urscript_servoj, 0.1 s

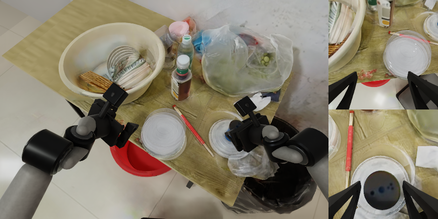R joints -7 40 -20 -128 35 69 -2, 506 -110 79, 47 35 -81, 59 -80 0, 68. L joints 13 60 24 -144 49 63 -23, 483 229 167, 55 -41 -72, -60 -80 0, 81. Torso joints 528. Base. Camera 235 98 708, 46 4 -89, 6 -100 -1
servoj([-0.1140, 0.6950, -0.3497, -2.2418, 0.6053, 1.1957, -0.0396]) # right
rq_move(62) # right
servoj([0.2346, 1.0554, 0.4155, -2.5114, 0.8487, 1.0969, -0.4042]) # left
rq_move(25) # left
set_torso([0.528])
set_base([0.000, 0.000, 0.0000])

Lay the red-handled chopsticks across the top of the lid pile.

servoj([-0.1263, 0.6948, -0.3351, -2.2554, 0.6415, 1.2458, -0.0307]) # right
rq_move(56) # right
rq_move(23) # left
set_base([0.000, 0.000, -0.0005])
